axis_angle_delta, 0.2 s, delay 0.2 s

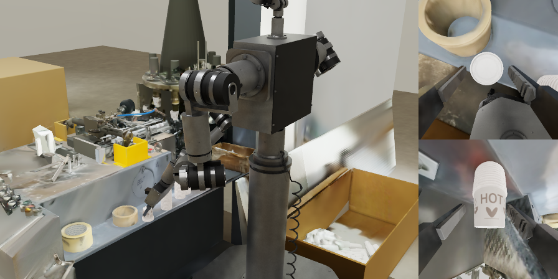R 523 -109 71, 53 47 -71, -67 75 -1, 56. L 393 277 43, 48 15 -87, 27 -96 -1, 57. Camera -758 1444 939, 55 -76 -34, -81 -59 0

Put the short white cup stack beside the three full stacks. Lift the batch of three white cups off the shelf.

right position: 0.1 0.3 -0.1; rotation: 0.45 -0.28 0.85 0.5; gripper: 5.6
left position: 0.1 0.0 -0.3; rotation: -0.23 -0.88 0.42 0.5; gripper: 5.6
